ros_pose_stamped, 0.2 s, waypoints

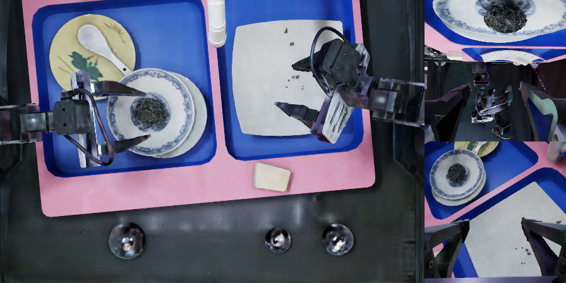R 83 -133 163, 22 70 -68, 89 -43 -16, 63. L 37 112 136, 8 -92 -39, 100 9 -1, 63. Camera -2 0 859, -1 -1 -100, 0 -100 1
right_pose: {position: {x: 0.0832, y: -0.1332, z: 0.1631}, orientation: {x: -0.793, y: -0.460, z: -0.293, w: 0.271}}
right_gripper: {position: 0.0628}
left_pose: {position: {x: 0.0371, y: 0.1123, z: 0.1356}, orientation: {x: 0.559, y: 0.618, z: -0.376, w: 0.404}}
left_gripper: {position: 0.0628}

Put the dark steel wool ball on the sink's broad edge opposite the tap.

right_pose: {position: {x: 0.0832, y: -0.1331, z: 0.1633}, orientation: {x: -0.793, y: -0.460, z: -0.293, w: 0.271}}
left_pose: {position: {x: 0.0397, y: 0.1156, z: 0.1282}, orientation: {x: 0.584, y: 0.651, z: -0.327, w: 0.358}}
